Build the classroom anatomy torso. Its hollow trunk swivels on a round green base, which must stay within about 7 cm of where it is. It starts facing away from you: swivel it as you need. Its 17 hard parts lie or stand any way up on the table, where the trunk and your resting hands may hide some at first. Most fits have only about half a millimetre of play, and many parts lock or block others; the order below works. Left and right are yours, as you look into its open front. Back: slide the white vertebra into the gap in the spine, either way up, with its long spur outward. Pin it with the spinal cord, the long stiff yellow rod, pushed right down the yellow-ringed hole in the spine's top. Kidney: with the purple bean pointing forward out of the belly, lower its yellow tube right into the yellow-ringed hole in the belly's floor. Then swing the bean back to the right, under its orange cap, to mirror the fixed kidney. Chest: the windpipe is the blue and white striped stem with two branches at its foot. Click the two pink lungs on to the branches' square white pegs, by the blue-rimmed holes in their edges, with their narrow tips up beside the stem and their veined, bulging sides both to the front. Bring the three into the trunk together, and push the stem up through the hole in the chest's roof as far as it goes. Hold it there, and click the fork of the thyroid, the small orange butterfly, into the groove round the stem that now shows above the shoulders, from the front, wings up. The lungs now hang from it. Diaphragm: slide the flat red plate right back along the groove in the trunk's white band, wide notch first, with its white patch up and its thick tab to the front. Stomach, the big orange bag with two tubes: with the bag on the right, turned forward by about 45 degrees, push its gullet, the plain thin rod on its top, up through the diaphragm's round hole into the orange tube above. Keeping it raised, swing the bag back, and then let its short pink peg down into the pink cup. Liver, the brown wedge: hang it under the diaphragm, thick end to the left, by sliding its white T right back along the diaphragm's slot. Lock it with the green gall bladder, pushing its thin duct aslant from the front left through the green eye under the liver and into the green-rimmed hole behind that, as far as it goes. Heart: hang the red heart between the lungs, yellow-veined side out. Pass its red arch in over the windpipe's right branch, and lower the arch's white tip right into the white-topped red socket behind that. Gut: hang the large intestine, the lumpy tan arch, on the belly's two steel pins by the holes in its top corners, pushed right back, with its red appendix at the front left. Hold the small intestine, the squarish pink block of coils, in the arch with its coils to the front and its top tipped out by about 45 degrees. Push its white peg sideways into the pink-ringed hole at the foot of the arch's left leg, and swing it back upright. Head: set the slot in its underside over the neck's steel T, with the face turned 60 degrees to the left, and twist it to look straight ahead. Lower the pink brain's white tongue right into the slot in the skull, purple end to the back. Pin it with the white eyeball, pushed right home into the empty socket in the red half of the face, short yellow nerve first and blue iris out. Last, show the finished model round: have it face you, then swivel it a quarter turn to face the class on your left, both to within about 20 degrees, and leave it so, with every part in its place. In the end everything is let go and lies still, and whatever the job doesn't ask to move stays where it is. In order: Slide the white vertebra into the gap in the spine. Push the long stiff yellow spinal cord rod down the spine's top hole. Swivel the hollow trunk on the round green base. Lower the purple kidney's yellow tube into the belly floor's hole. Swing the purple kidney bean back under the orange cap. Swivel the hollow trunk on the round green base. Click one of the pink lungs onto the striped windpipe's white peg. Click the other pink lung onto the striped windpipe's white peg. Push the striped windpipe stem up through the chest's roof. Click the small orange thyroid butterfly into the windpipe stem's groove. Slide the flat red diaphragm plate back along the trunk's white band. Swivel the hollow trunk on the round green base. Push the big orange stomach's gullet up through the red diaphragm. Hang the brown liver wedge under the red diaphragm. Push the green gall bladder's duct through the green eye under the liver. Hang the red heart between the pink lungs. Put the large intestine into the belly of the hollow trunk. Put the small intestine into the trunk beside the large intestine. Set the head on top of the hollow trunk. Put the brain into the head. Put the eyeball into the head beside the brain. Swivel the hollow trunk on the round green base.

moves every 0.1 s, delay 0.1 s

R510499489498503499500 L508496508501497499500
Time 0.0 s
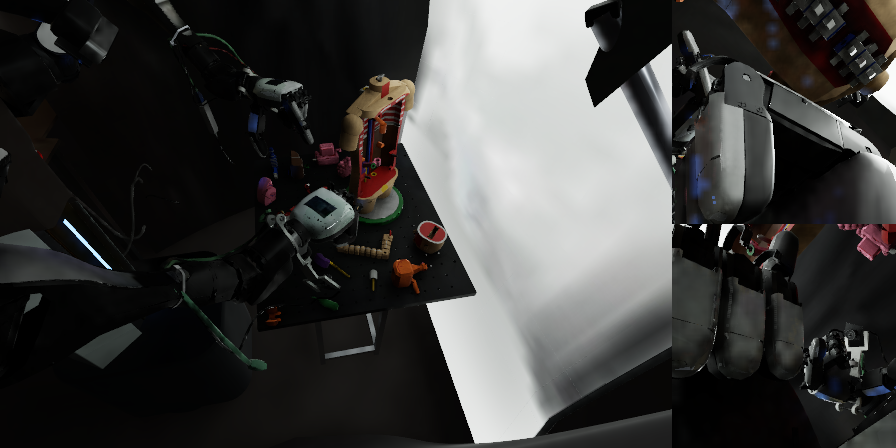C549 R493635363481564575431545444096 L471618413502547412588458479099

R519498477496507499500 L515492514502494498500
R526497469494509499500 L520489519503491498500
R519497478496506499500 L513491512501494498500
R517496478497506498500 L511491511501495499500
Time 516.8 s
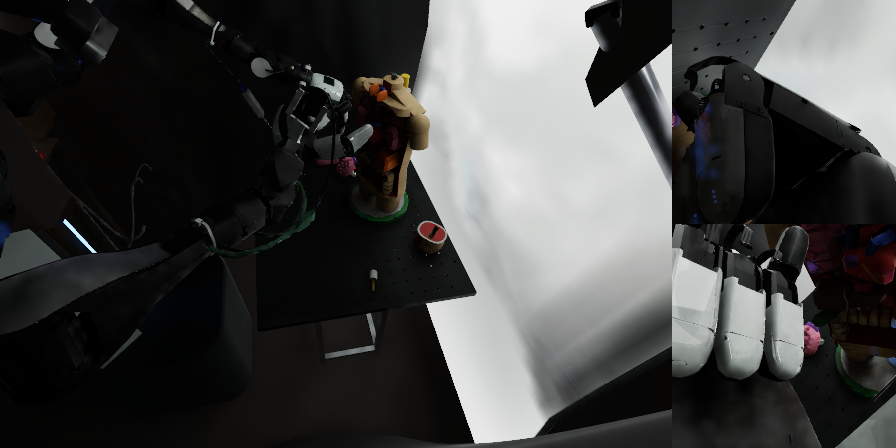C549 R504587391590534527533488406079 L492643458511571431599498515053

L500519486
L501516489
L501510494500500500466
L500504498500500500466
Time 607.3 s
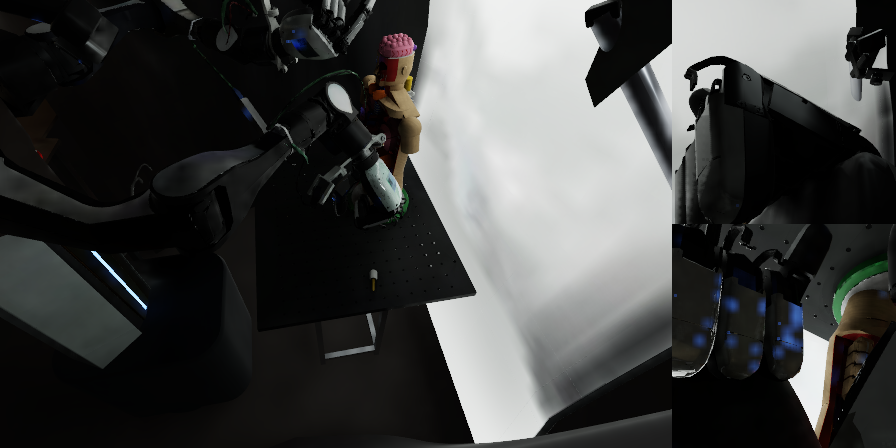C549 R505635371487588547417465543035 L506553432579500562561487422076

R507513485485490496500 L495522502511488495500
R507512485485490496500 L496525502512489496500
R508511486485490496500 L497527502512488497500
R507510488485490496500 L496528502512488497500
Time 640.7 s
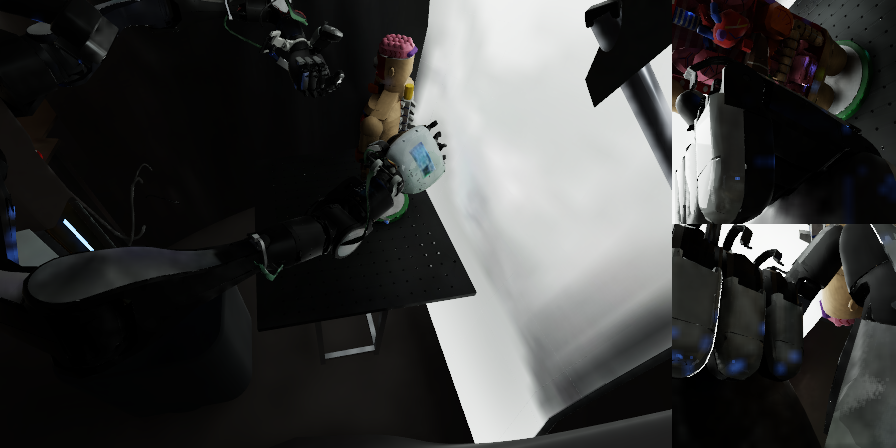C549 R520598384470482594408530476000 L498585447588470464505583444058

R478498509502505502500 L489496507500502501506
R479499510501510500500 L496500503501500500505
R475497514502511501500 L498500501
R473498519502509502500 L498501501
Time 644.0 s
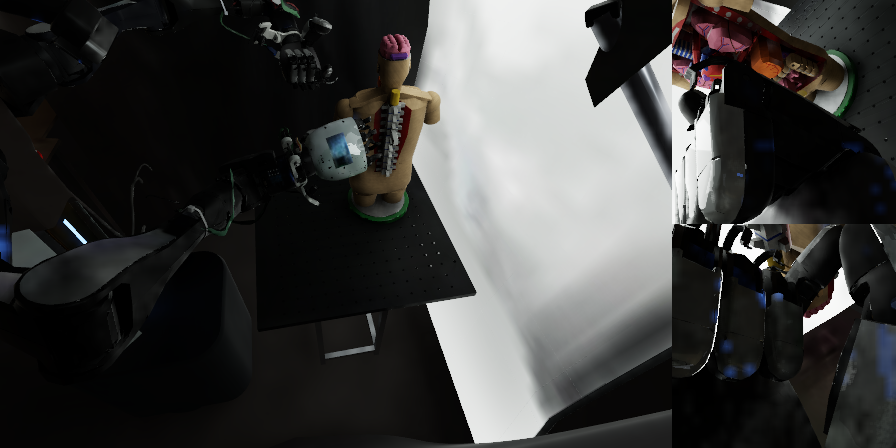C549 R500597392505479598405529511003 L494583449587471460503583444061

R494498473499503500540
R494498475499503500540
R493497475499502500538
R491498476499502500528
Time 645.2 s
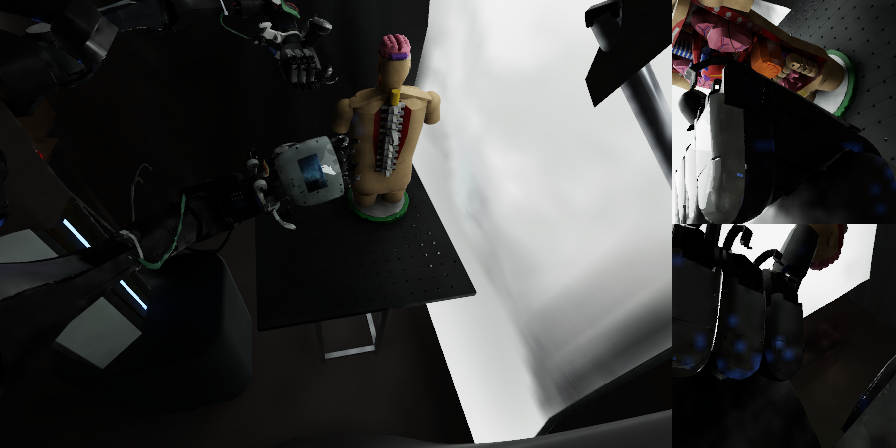C549 R490594376505479598405529511062 L494583449587471460503583444061

R500500488
R502500490
R503501492
R504501494
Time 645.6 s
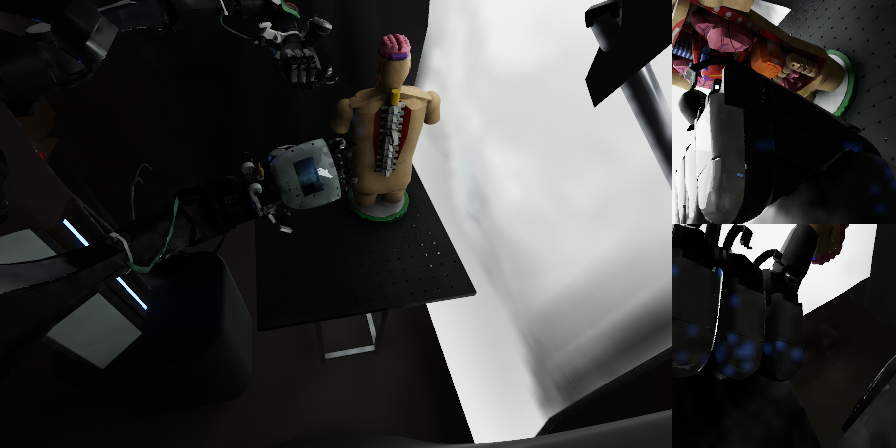C549 R489594374505480598405529511062 L494583449587471460503583444061

R504501495
R504500495
R504500494
R503500495
R502501497
R501501499
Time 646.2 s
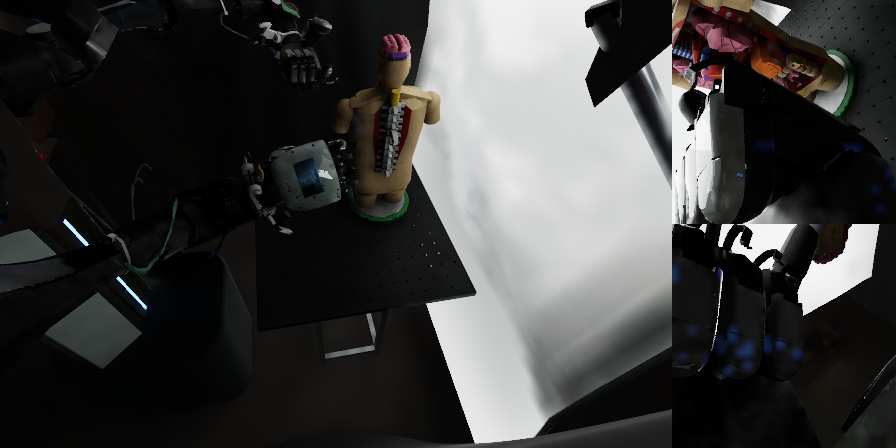C549 R489594373506480598405529512062 L494583449587471460503583444061

hold
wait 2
L497500509501495496500
L494501519502490493500
L493502525502488492500
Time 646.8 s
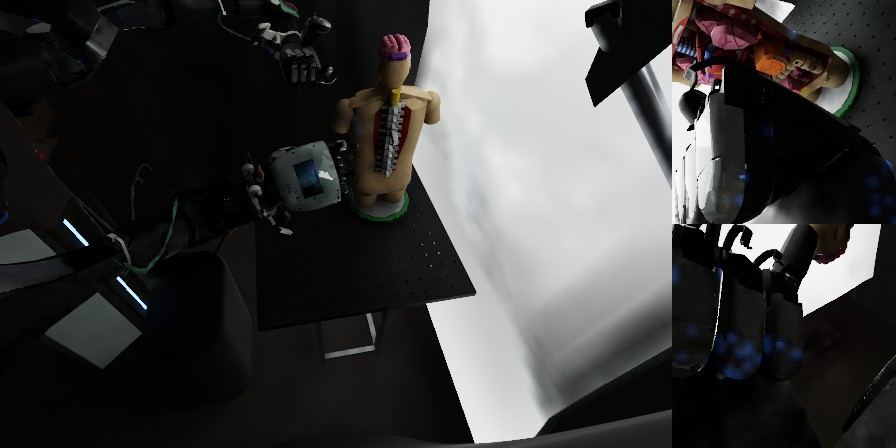C549 R490594373506480598405529512062 L493582450587467463508583445061

L493502524502489493500
L494501519502491495500
L496501511501494497500
L497501509501495498500
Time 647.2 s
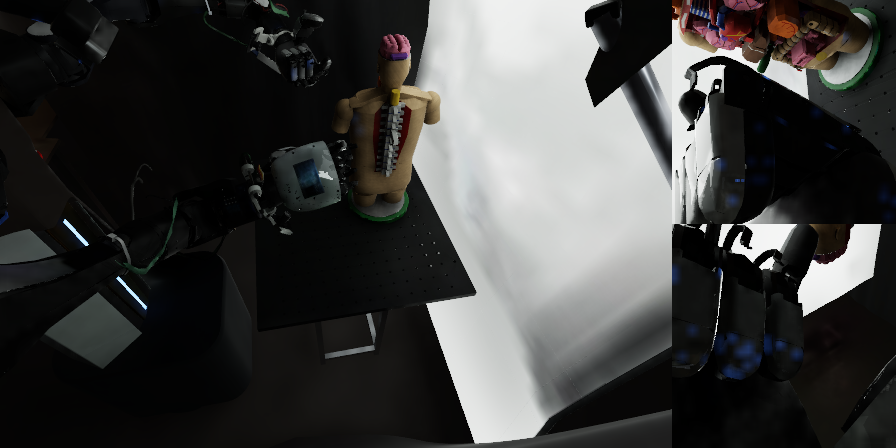C549 R490594373506480598405529512062 L491582458588460473522583449061

L498501509501496498500
L498500508501496497500
L498500509501495497500
L497501509501496498500
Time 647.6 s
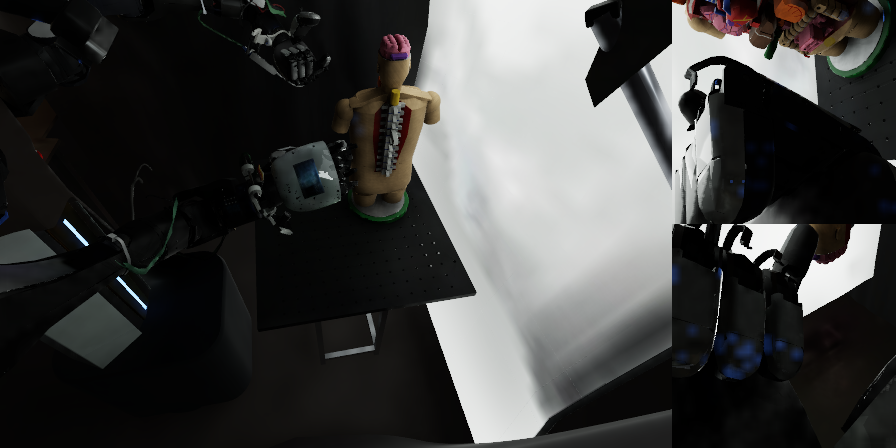C549 R490594373506480598405529512062 L490582460587457477528583451061

L497501509501496498500
L499501507501496498500
L500501504
hold
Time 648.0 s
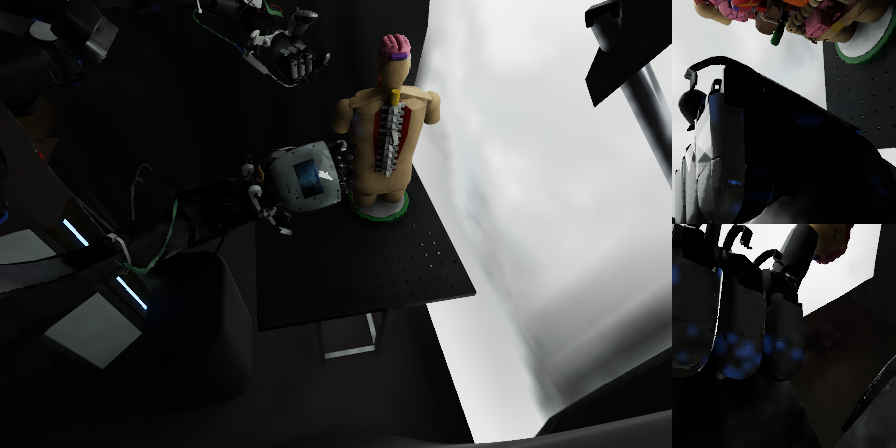C549 R490594373506480598405529512062 L489582463587454480533582454061

hold
hold
hold
hold
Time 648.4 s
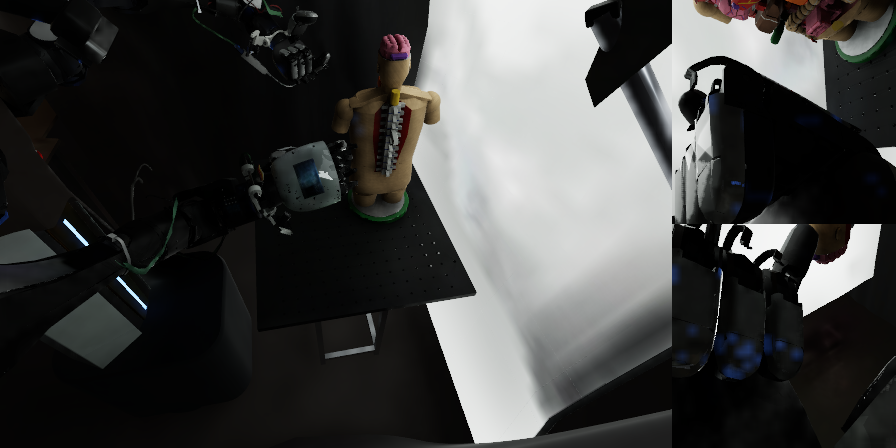C549 R490594373506480598405529512062 L489582463587454481533582454061

hold
hold
hold
hold
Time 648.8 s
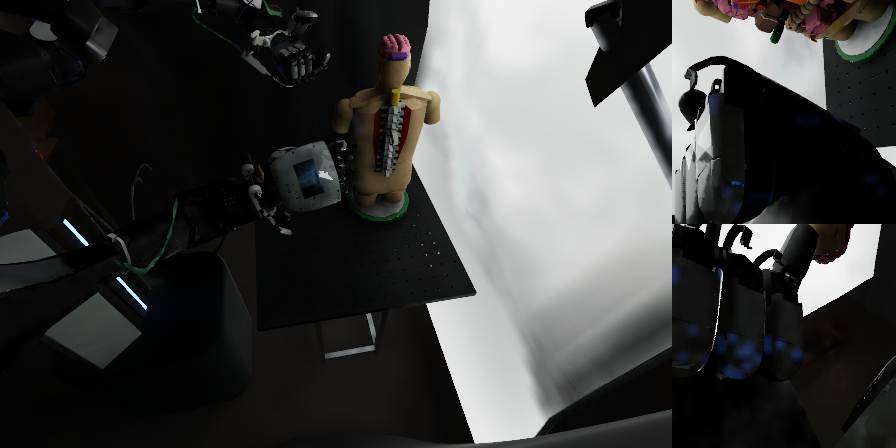C549 R490594373506480598405529512062 L489582463587454481533582454061

hold
hold
hold
hold
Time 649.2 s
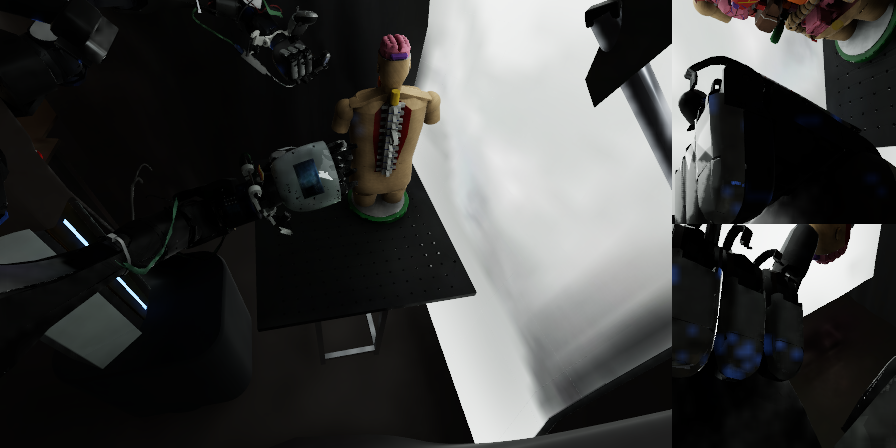C549 R490594373506480598405529512062 L489582463587454481533582454061

done
